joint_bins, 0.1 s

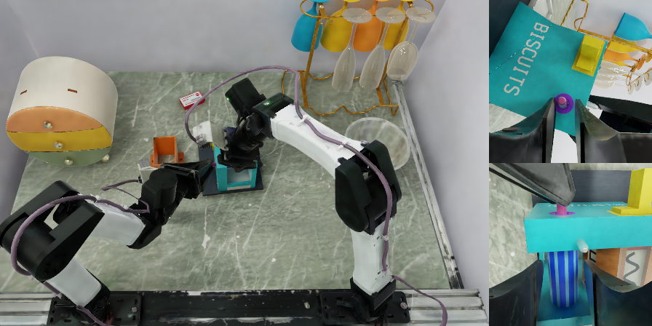R joints 37 115 97 -52 -22 -59, 339 -10 115, 3 49 -87, 98 13 11, 39. L joints -39 92 22 52 -16 -104, 326 63 113, 88 -35 -31, 34 5 94, 18. Camera -180 3 960, 52 -4 -85, -2 -100 3

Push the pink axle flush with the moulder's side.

128 128 137 119 128 129 113 134 123 125 120 135 133 52
